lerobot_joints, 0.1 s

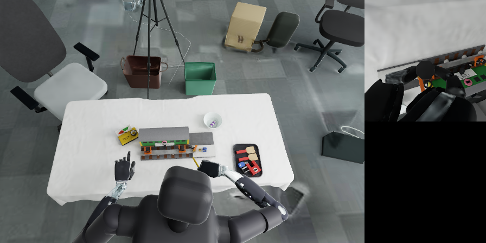R joints -33 -61 36 -126 56 -34 26, 258 -105 144, 32 37 -87, -13 93 34, 19, tips 17 20 127, 21 70 146, 6 39 86, -11 34 83, -29 33 81. L joints 15 28 -16 -129 -79 33 -3, 296 264 161, 83 13 -55, 52 20 83, 56, tips -35 -3 127, -37 80 145, -11 34 85, 6 36 82, 22 39 80. Camera -10 -12 1197, 46 2 -89, 7 -100 2
{"right_j1.pos": -33.4, "right_j2.pos": -61.4, "right_j3.pos": 36.2, "right_j4.pos": -125.5, "right_j5.pos": 55.8, "right_j6.pos": -33.7, "right_j7.pos": 26.4, "right_grip.pos": 19, "right_thumb_x.pos": 17.0, "right_thumb_y.pos": 19.5, "right_thumb_z.pos": 127.4, "right_index_x.pos": 20.9, "right_index_y.pos": 69.9, "right_index_z.pos": 146.2, "right_middle_x.pos": 5.8, "right_middle_y.pos": 38.5, "right_middle_z.pos": 86.4, "right_ring_x.pos": -11.3, "right_ring_y.pos": 34.4, "right_ring_z.pos": 82.8, "right_little_x.pos": -28.5, "right_little_y.pos": 32.6, "right_little_z.pos": 80.7, "left_j1.pos": 15.2, "left_j2.pos": 28.4, "left_j3.pos": -15.9, "left_j4.pos": -129.5, "left_j5.pos": -79.2, "left_j6.pos": 32.8, "left_j7.pos": -2.6, "left_grip.pos": 58, "left_thumb_x.pos": -35.3, "left_thumb_y.pos": -3.4, "left_thumb_z.pos": 127.2, "left_index_x.pos": -36.7, "left_index_y.pos": 80.3, "left_index_z.pos": 144.6, "left_middle_x.pos": -11.5, "left_middle_y.pos": 34.3, "left_middle_z.pos": 84.6, "left_ring_x.pos": 6.1, "left_ring_y.pos": 36.2, "left_ring_z.pos": 82.5, "left_little_x.pos": 22.0, "left_little_y.pos": 38.5, "left_little_z.pos": 79.6}

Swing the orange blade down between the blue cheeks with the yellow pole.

{"right_j1.pos": -34.6, "right_j2.pos": -60.6, "right_j3.pos": 35.8, "right_j4.pos": -123.8, "right_j5.pos": 53.9, "right_j6.pos": -34.3, "right_j7.pos": 26.0, "right_grip.pos": 0, "right_thumb_x.pos": 17.1, "right_thumb_y.pos": 18.8, "right_thumb_z.pos": 127.4, "right_index_x.pos": 20.9, "right_index_y.pos": 70.3, "right_index_z.pos": 146.3, "right_middle_x.pos": 5.8, "right_middle_y.pos": 38.5, "right_middle_z.pos": 86.4, "right_ring_x.pos": -11.3, "right_ring_y.pos": 34.4, "right_ring_z.pos": 82.8, "right_little_x.pos": -28.5, "right_little_y.pos": 32.6, "right_little_z.pos": 80.7, "left_j1.pos": 15.2, "left_j2.pos": 28.4, "left_j3.pos": -15.9, "left_j4.pos": -129.5, "left_j5.pos": -79.2, "left_j6.pos": 32.8, "left_j7.pos": -2.6, "left_grip.pos": 62, "left_thumb_x.pos": -35.3, "left_thumb_y.pos": -3.0, "left_thumb_z.pos": 127.2, "left_index_x.pos": -36.4, "left_index_y.pos": 79.5, "left_index_z.pos": 144.7, "left_middle_x.pos": -11.5, "left_middle_y.pos": 34.3, "left_middle_z.pos": 84.6, "left_ring_x.pos": 6.1, "left_ring_y.pos": 36.2, "left_ring_z.pos": 82.3, "left_little_x.pos": 22.0, "left_little_y.pos": 38.5, "left_little_z.pos": 79.6}
